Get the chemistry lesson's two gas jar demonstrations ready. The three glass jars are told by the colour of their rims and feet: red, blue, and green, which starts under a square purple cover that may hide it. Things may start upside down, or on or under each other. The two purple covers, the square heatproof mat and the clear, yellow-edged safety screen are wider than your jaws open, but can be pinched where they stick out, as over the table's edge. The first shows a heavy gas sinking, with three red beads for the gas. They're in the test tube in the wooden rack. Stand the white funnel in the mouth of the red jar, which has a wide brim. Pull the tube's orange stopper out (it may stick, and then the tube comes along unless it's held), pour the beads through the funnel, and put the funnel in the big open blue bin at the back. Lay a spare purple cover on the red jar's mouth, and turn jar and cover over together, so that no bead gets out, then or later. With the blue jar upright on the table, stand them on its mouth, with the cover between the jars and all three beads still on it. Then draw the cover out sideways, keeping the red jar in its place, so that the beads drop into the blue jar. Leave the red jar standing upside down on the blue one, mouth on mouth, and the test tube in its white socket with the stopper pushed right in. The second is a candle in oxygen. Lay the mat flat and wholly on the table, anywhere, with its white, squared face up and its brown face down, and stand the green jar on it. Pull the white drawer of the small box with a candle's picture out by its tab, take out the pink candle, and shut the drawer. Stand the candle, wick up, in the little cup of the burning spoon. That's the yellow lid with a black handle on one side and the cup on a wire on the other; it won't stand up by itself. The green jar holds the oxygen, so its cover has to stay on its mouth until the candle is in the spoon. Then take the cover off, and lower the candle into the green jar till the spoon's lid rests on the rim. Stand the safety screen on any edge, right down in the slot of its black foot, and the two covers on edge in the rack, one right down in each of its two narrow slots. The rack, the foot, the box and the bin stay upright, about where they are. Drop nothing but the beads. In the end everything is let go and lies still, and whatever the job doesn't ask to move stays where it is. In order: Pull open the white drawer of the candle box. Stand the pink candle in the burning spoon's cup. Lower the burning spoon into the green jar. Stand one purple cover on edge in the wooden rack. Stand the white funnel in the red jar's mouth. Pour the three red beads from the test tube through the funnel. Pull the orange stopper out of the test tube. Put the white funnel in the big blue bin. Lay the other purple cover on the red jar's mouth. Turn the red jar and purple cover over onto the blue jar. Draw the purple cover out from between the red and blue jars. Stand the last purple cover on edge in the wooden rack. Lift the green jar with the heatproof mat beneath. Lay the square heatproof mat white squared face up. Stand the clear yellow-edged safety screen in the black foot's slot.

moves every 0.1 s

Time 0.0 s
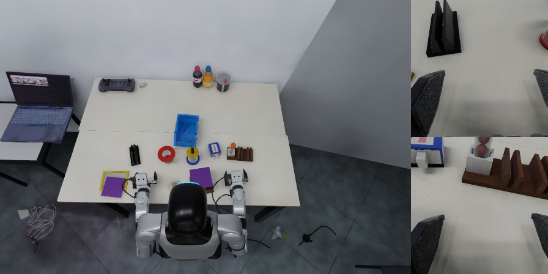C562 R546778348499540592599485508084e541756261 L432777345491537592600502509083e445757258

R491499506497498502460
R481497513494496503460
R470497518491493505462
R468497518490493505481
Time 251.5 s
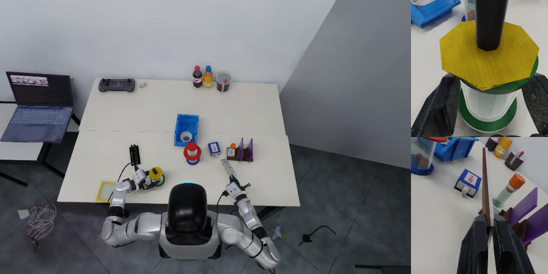C562 R537757334470523593576447537006e563732249 L449767336580536548552498414052e416739270

R495494484515492478494
R496499483515491479494
R496503481515490479494
R494507479515488480494
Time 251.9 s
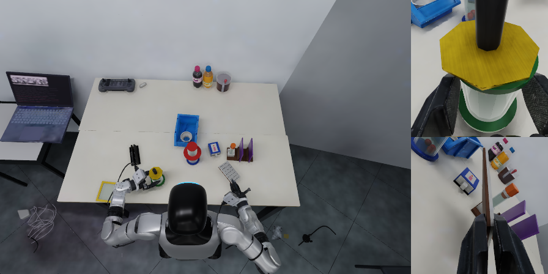C562 R538758328468516593557425533006e562730245 L449767336580536548552498414052e416739270

R494509478515488481494
R493513477514486483494
R493516476514485484494
R492520475513484485494
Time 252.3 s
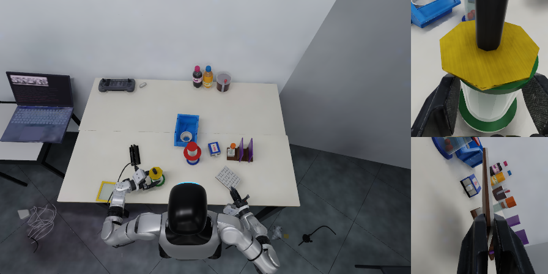C562 R537762321457508590536410525006e561731245 L449767336580536548552498414052e416739270

R492522475513484486494
R492524474513483486494
R493525473512482487494
R493526473511483487494
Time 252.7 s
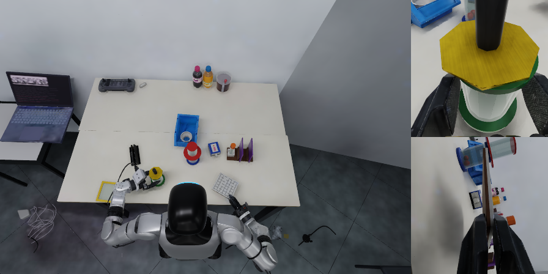C562 R535769313442502581517402514006e561735248 L449767336580536548552498414052e416739270

R494524475510484488494
R495519481507488491494
R496515485506491492494
R497513487505492493494
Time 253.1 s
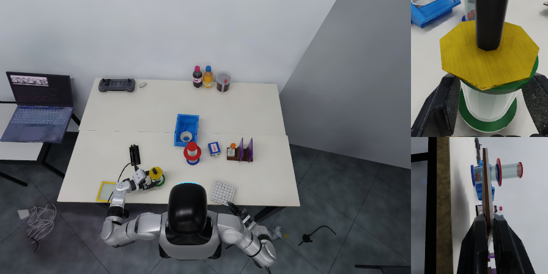C562 R533775307432501573505400506006e561737251 L449767336580536548552498414052e416739270

R497512488505493494494
R498510491504494495494
R498509494502496497494
R498509497501498498494
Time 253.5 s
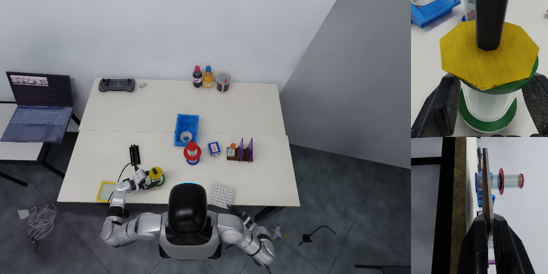C562 R533778304428501569501400502006e561739252 L449767336580536548552498414052e416739270

R498510497
R499510497501498498494
R499511497501498498494
R498508498
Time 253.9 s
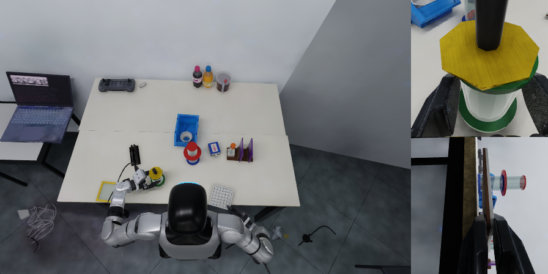C562 R533781304427500569500400500006e560741254 L449767336580536548552498414052e416739270

R498505498
R498502498
R499501499
R499501499
hold
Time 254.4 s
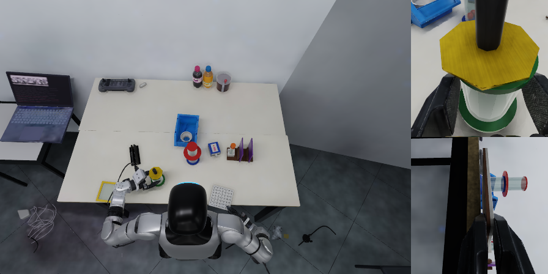C562 R533782303427501568499400500006e559741254 L449767336580536548552498414052e416739270

hold
hold
hold
R500503500
R500505500
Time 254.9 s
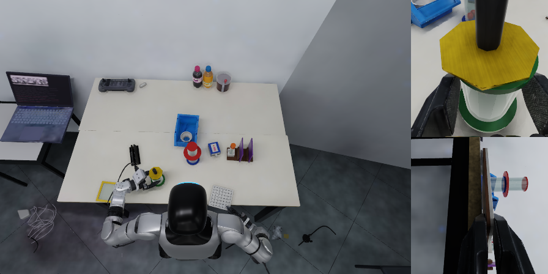C562 R533782303427501568499400500006e559741254 L449767336580536548552498414052e416739270

R500504500500500500514
R500502500500500500514
R500501500499500500511
hold
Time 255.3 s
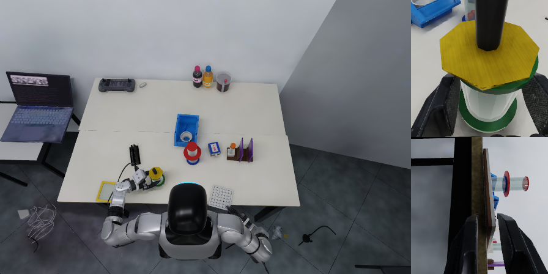C562 R533783303427501568499400500019e559742254 L449767336580536548552498414052e416739270

hold
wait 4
R492500494
R486499489
R487499489
